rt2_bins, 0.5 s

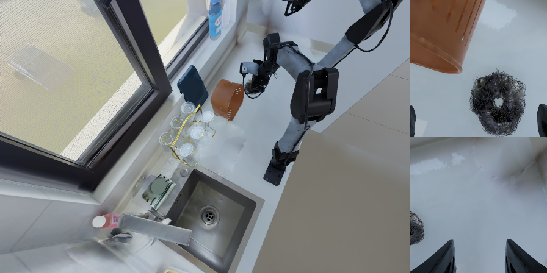R 244 -339 303, 41 -10 -91, -25 -97 -1, 42. L 270 -48 130, 43 -5 -90, 36 -91 22, 98. Camera 124 560 818, 27 -33 -91, -87 -49 -8

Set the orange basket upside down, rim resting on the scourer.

0 128 128 128 128 128 128 147 143 156 152 105 151 191 0
